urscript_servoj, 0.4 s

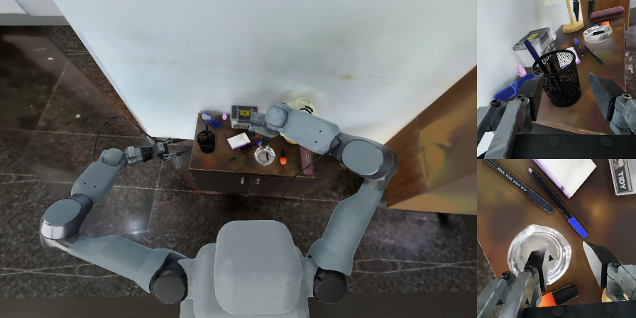R joints -115 -72 68 85 86 -41 -34, 563 -89 83, 17 9 -98, 94 -31 14, 40. L joints 127 24 -59 -78 -85 -42 55, 530 261 122, 34 -91 -24, -92 -28 -28, 50. Camera 18 37 1114, 41 -1 -91, -1 -100 1
servoj([-1.9995, -1.2599, 1.1896, 1.4825, 1.5096, -0.7191, -0.5972]) # right
rq_move(153) # right
servoj([2.2100, 0.4158, -1.0309, -1.3591, -1.4766, -0.7258, 0.9635]) # left
rq_move(130) # left

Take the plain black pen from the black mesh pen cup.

servoj([-1.7788, -1.3313, 1.0195, 1.8052, 2.4933, -0.6095, 0.2035]) # right
rq_move(126) # right
servoj([2.4026, 0.4502, -1.1626, -1.2425, -1.7310, -0.6163, 1.1282]) # left
rq_move(129) # left
